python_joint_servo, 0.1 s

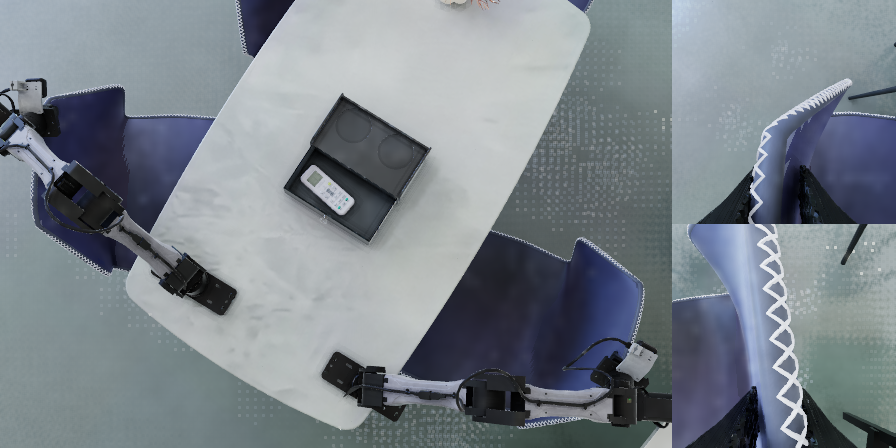R joints -62 142 128 -58 -33 -59, 337 -673 71, 60 2 -80, 3 -100 0, 22. L joints 81 128 102 -43 29 42, 164 718 63, 53 22 -82, 50 -86 9, 24. Camera 22 -139 1835, 14 8 -99, 51 -86 0
right.servo_j([-1.091, 2.475, 2.241, -1.015, -0.574, -1.026])
right.gripper.move(0.022)
left.servo_j([1.405, 2.228, 1.785, -0.756, 0.502, 0.742])
left.gripper.move(0.024)

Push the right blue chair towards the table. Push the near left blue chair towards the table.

right.servo_j([-1.050, 2.426, 2.243, -1.143, -0.515, -0.977])
right.gripper.move(0.000)
left.servo_j([1.339, 2.087, 1.623, -0.710, 0.453, 0.682])
left.gripper.move(0.000)
